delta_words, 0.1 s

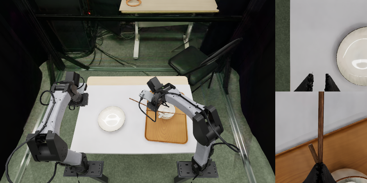R 57 859 471, -27 95 16, 49 -1 87, 4. L -327 780 454, -1 97 26, 100 1 1, 17. Camera 979, -2 83 56, 100 3 0

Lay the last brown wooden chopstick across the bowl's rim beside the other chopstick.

R right 42 up 19 near 4 ccw 6 tipleft 1 close 4 L right 0 close 1
